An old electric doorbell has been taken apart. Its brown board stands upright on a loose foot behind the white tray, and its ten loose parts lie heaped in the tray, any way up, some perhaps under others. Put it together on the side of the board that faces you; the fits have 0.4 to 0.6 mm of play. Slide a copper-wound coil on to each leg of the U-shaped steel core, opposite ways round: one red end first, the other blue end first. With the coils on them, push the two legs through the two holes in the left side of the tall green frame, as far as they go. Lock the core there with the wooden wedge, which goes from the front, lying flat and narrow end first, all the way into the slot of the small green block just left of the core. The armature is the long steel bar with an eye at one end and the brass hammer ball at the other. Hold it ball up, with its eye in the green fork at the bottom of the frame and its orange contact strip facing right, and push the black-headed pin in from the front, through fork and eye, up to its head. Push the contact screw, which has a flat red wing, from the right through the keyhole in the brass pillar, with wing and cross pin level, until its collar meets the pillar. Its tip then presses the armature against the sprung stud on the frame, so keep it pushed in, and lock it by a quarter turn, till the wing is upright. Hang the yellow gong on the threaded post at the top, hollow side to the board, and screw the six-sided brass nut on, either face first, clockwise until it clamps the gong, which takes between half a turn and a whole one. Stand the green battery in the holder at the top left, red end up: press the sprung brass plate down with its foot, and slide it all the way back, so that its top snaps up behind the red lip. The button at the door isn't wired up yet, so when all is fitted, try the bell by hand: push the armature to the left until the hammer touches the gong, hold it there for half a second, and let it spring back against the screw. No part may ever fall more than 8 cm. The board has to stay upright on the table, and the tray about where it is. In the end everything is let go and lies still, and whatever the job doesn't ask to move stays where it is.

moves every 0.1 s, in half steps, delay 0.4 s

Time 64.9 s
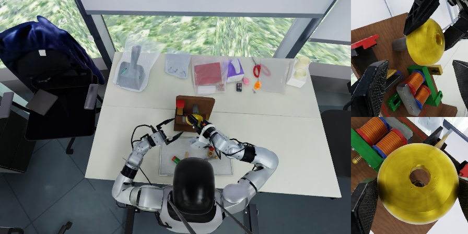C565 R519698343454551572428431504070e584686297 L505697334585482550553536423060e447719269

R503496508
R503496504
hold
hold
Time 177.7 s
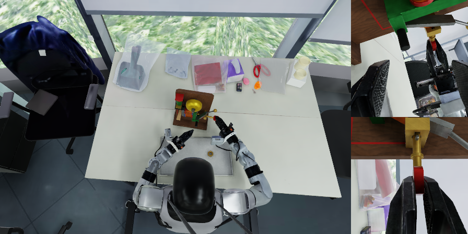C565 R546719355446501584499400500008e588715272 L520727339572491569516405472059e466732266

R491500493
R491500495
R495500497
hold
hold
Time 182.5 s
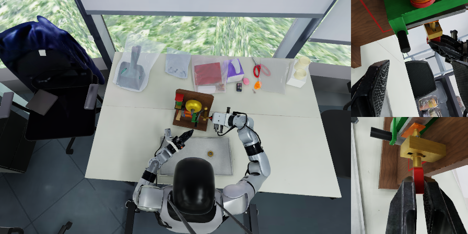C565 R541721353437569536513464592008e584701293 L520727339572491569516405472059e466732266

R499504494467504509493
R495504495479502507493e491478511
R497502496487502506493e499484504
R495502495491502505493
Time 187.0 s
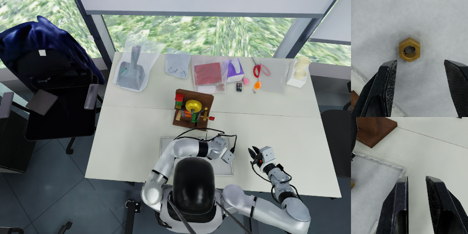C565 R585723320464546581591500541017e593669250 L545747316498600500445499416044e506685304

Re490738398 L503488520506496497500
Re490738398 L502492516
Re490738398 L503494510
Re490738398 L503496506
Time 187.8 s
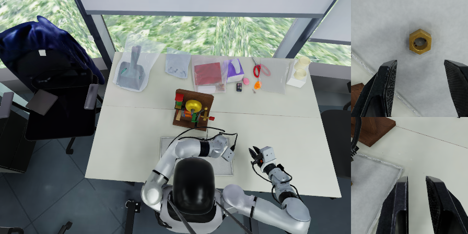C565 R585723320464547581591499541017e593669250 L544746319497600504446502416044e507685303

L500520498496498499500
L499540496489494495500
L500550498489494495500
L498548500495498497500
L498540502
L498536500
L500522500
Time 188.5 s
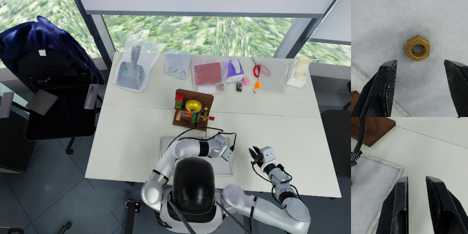C565 R585723320464547581591499541017e593669250 L545750318499600499448499415044e507687303

L498512500
L498506500500500502467
L498506498498500502467
L496506499498500502480
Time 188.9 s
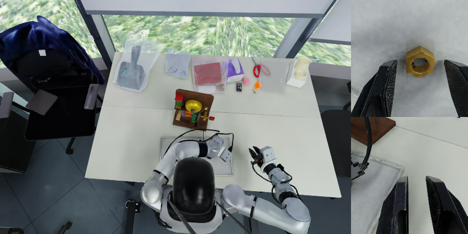C565 R585723320464547581591499541017e593669250 L545756318501600498448498414044e507692303

L495506497500502502486
L497506496500502502486
L495506497498500502486
L495486497
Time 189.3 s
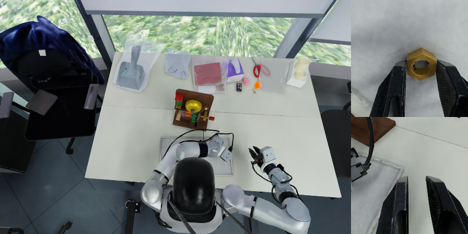C565 R585723320464547581591499541017e593669250 L545756319501600499448499414026e507693302

L497466496
L499448494
L505442491
L505462489
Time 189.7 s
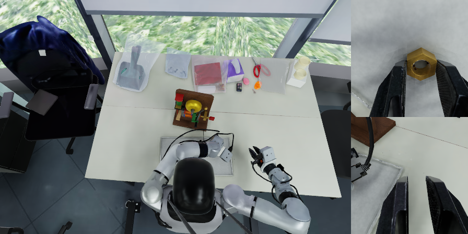C565 R585723320464547581591499541017e593669250 L545756319500600499448499415026e507692302

L505482489
L503494494
L504494497
L504494497
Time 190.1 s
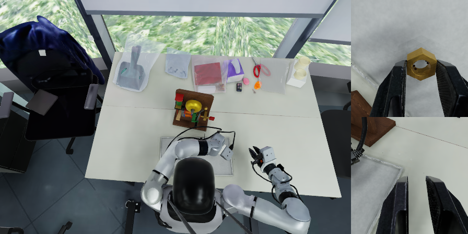C565 R585723320464547581591499541017e593669250 L544749320499600500447500415026e506687304

L504494497
L504496499
hold
hold
hold
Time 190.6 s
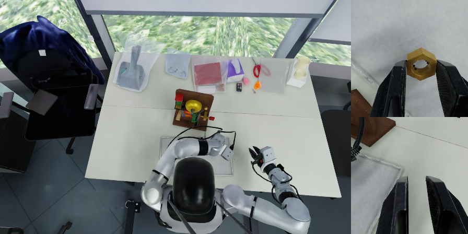C565 R585723320464547581591499541017e593669250 L544748319499600499448498415026e506686304

hold
R495484507499484494500 L490504512511516494490
R490468514498468486500 L479506523523530489490
R485448522497450476500 L468510533538550483490
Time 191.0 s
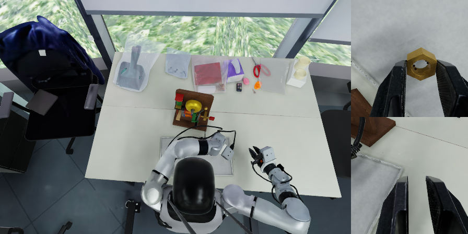C565 R585723320464547581591499541017e593669250 L545747319499600498448498414026e505686304

R482436527498438470500 L465514535546560481490
R476432532499436466540 L464510533550562479490
R472430532501438465540 L469506527551560475490
R461428536505442463529 L467496523552554468490
R453424539507444463510 L466488519554548464490
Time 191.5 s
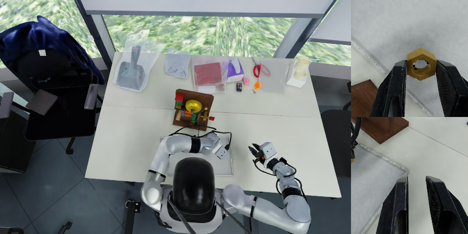C565 R583718322452552571580493560017e593669251 L540748325508599512436514425026e497684308

R441422543513450464500 L461474512555540460490
R435422543516456468500 L460462506556534456490
R424422545521466475500 L451444499558520451490
R416424548522472481500 L447430495557508448490
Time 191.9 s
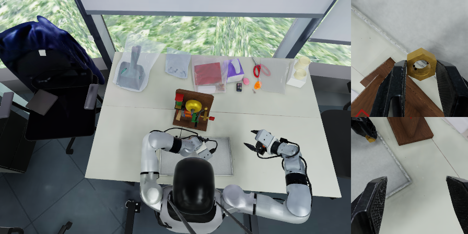C565 R576707327439563548548480586058e595669259 L531748333530588537423545455026e479683310

R409430545521480491500 L438414491550488451490
R405436544518486499500 L432402489544474453490
R399444542516492510500e473502568 L428394492531456463490e444520449
R391448542513496518500e468506571 L427392498520442469490e450550442
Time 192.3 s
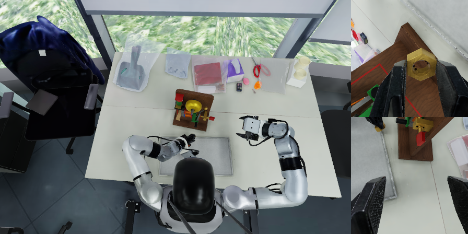C565 R562695335439570537517466593059e594669271 L520741337555561558435574485026e461684305

R408452535511498521500 L443388512506438471490
R427448528513500518500 L453378527503436467490
R460464518508500511500 L487362540513446450490
R479474507505500507500 L509376535517456435490
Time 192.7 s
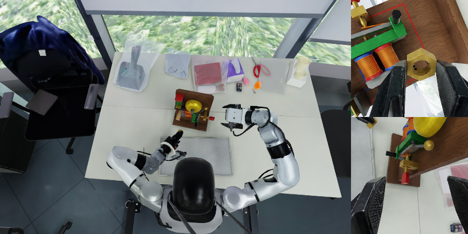C565 R544687342435568535507460591059e590668283 L505728337549535580455589489026e449688296

R494480503505500503500 L524412525518468427490
R494482499 L529422520526474424490
R494482499506498503500 L532432514529480435490
R494482499 L527442508527484448490
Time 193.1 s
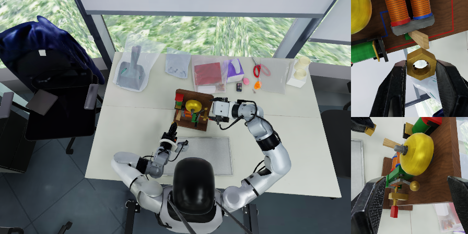C565 R533683347430562536510458590059e586669291 L501711341525529593479595476026e451701295

R494486499 L525464503518488469490
R496490499 L524480497510492484490
R498494498 L525488492507496495490e547538475
L527492490e542536472
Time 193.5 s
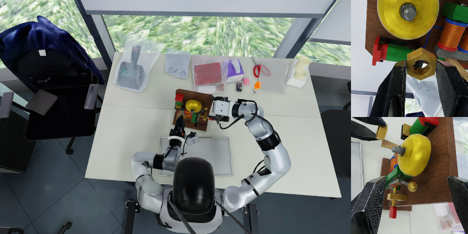C565 R533682347430561537510457590059e586668291 L509700345520509597523596486026e467713299

L523490493
L517488494506498501490
L509492495
L503492494
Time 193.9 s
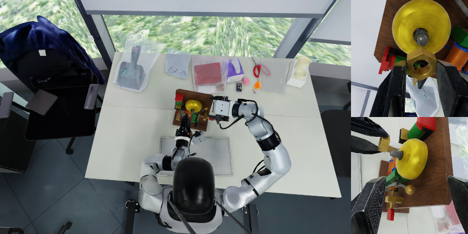C565 R532680347429560538510456589059e586668291 L514698345517504598533594491026e477719296

L497490494506500499490
L499492494
L501494494
L501494492
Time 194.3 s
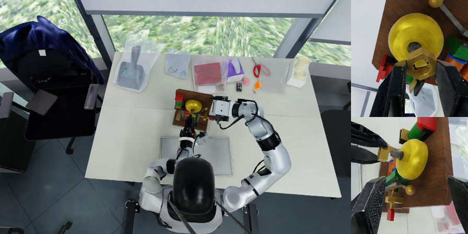C565 R532680347429560538510456589059e586668291 L518697344517503599532594491026e482723293

L501496494
L501498496
hold
hold
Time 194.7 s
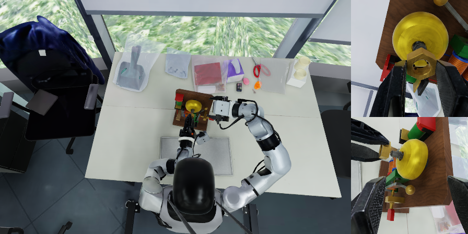C565 R532680347429560538510456589059e586668291 L517697344516502599532594493026e482723293

hold
hold
L503500504500502500490
L505502509500504498490
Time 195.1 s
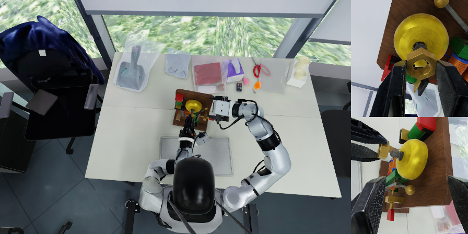C565 R532680347429560538510456589059e586668291 L517696344517501599533594493026e482723293

L507504509
L505504505e501506494
L503502506e505510489
L504500512
L504498516
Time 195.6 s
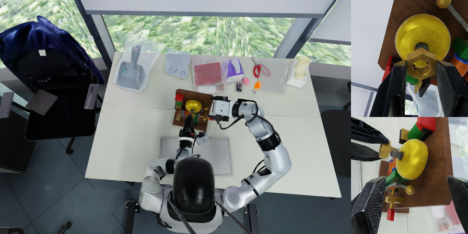C565 R532680347429560538510456589059e586668291 L517696344517500598533594494026e482723293

L504502516
L504502516
L502502516
L503502518e504502497
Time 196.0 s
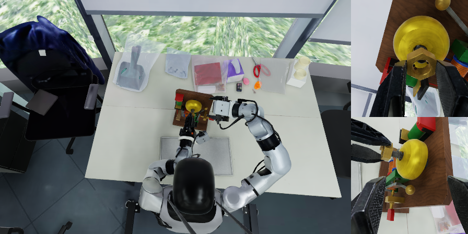C565 R532680347429560538510456589059e586668291 L518696345518500598534594494026e482724292

L503502518e504502497
L502500512
L501500508
hold
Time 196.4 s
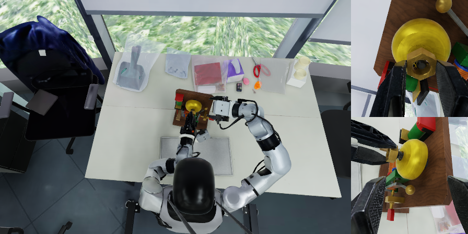C565 R532680347429560538510456589059e586668291 L518696348519500598534594493026e482723293

hold
hold
hold
hold
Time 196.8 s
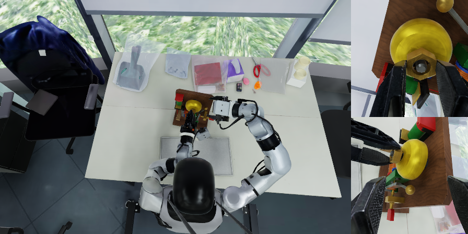C565 R532680347429560538510456589059e586668291 L519697349518501598533594493026e482724292

hold
L500500502503500518490
L498500502507498533490
L500500500508496545490
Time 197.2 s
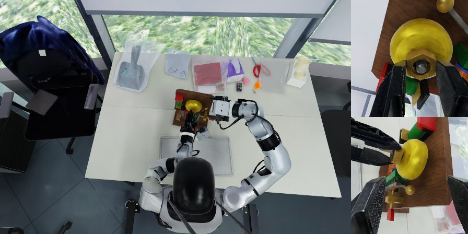C565 R532680347429560538510456589059e586668291 L519697349518501598533594493026e482724292

L500500500510496545490
L498500500511498547490
L496500501511498547490
L498500500509498547490
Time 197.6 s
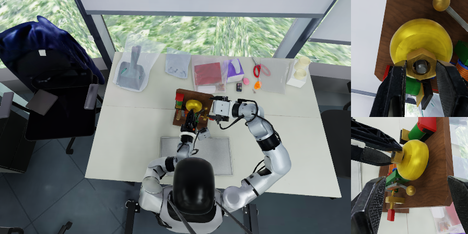C565 R532680347429560538510456589059e586668291 L519697349519501598523597494026e481722294

L500500500508498545490
L496500503508496545490
L496500503511496547490e474470518
L496500503511496547490e474470518
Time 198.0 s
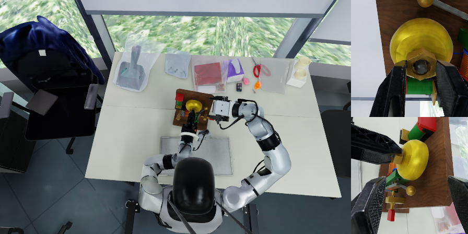C565 R532680347429560538510456589059e586668291 L519697349519501598495600500026e477720296

L496500503511498547490
L494500503508498545490
L494500501508496545490
L494500503508496545490
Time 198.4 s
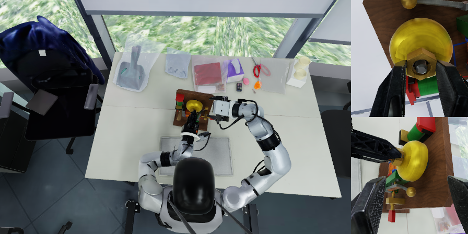C565 R532680347429560538510456589059e586668291 L519697349518501598467594505026e473716299

L494500503510496545490
L494500503508496545490
L494500503508496545490
L494500503509496547490
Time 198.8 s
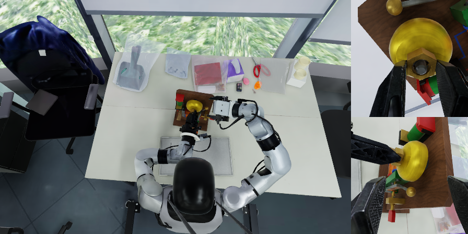C565 R532680347429560538510456589059e586668291 L519697350518501598443581510026e469711301

L494500503508498545490
L494500503508498545490
L494500503508496545490
L495500505508496545490
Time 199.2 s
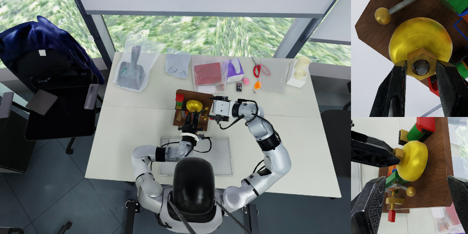C565 R532680347429560538510456589059e586668291 L519697350518500598422561514026e466706303

L495502505508496545490
L495502505508496545490
L494502503508496545490
L495502505509496547490
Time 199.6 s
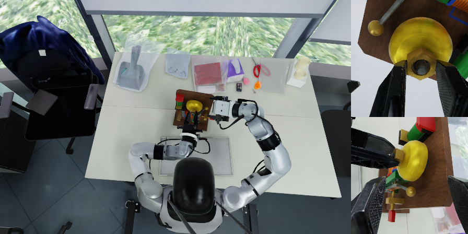C565 R532680347429560538510456589059e586668291 L519697350518499598408536517026e464701304

L493502505508498545490
L493502505508496545490
L493502505508496545490
L493502505507496548490
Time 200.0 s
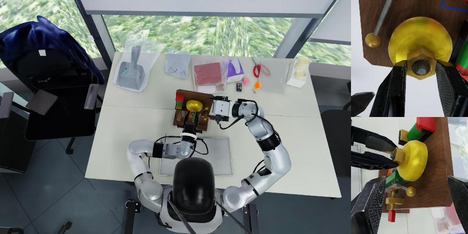C565 R532680347429560538510456589059e586668291 L519697350518499598402509518026e464695305

L493502505507496548490
L493502505509496547490
L493502505508496545490
L493502505508496545490
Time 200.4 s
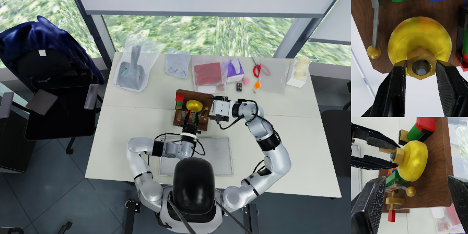C565 R532680347429560538510456589059e586668291 L519697350518498598403481518026e464690306

L493502505508496545490
L493502505508496545490
L493502505508496545490
L493502505509494547490
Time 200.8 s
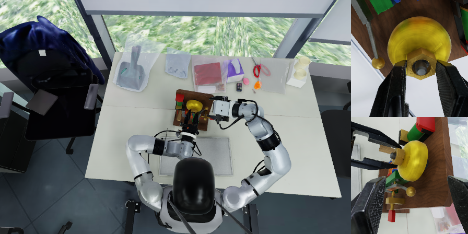C565 R532680347429560538510456589059e586668291 L519696350519498598413454516026e465685307

L493502505509494547490
L493502505508496545490
L493502505508496545490
L493502505506496529490
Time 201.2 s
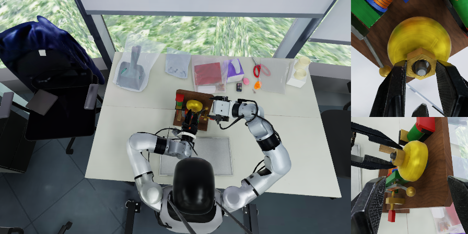C565 R532680347429560538510456589059e586668291 L519696350520498598429431513026e467680307

L493502505502496514490
L492502503
L492502503
L494502503
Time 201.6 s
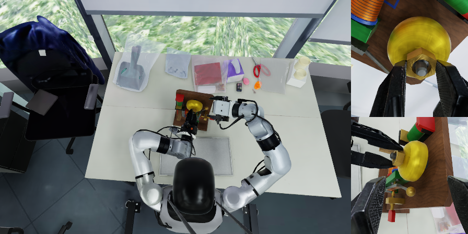C565 R532680347429560538510456589059e586668291 L519696350520498598450414508026e470676308

L493500505
L495502505
L494502503
L494500503
